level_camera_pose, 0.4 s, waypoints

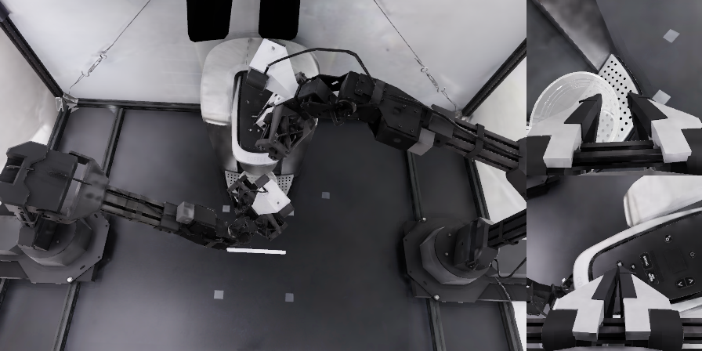R 8 533 360, -62 75 24, 36 0 93, 0. L 35 777 324, 47 57 68, 64 30 -70, 25. Camera 878, 2 90 44, 100 -2 0
R502633340438575524536500593000 L509694331547557568564530430025

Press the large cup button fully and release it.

R498639342438575524536500593000 L509694331547557568564530430026
